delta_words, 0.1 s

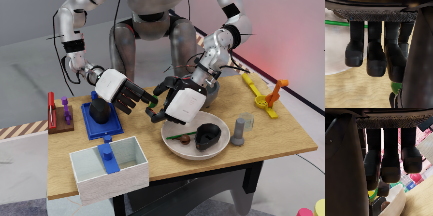R -30 610 811, 89 46 -4, 24 -54 -81, 37, tips 6 84 207, -10 172 199, -14 78 131, -32 79 122, -51 87 115. L -25 616 813, -82 15 56, 38 -58 71, 36, tips -54 -86 193, -71 -173 185, -50 -79 119, -66 -78 108, -83 -83 96. Camera 874, 0 62 79, 100 0 0

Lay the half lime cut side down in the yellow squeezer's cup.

R right 0 tipaway 0 open 23t500499500i500503500m500500500 L right 0 tipaway 0 close 5t500500500i500500500m500500500r500500500
